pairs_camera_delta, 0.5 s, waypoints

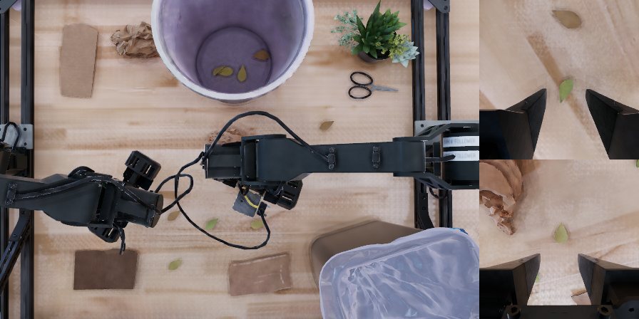R 21 59 808, -13 34 93, 93 38 0, 44. L -218 78 818, 11 9 99, -51 86 -3, 43. Camera 856, 1 -2 -100

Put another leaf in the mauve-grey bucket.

R: position x=+1 y=+0 z=+34 rotation rx=+0.0 ry=+0.1 rz=+0.0 grip=-1 | L: position x=-1 y=+1 z=+21 rotation rx=+0.1 ry=+0.0 rz=+8.0 grip=+1
